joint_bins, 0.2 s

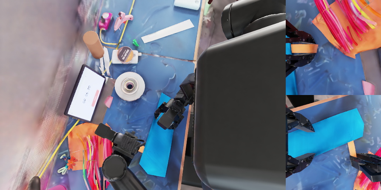R joints 39 -20 30 -123 43 45 37, 109 -76 15, 17 33 -93, 89 -46 0, 70. L joints -10 15 -37 -92 89 68 74, 249 52 15, 1 -1 -100, -27 -96 1, 30. Camera 187 43 925, 5 -25 -97, -98 -20 0

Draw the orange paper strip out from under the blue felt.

128 128 128 128 128 128 128 173 110 118 115 147 128 124 125 68
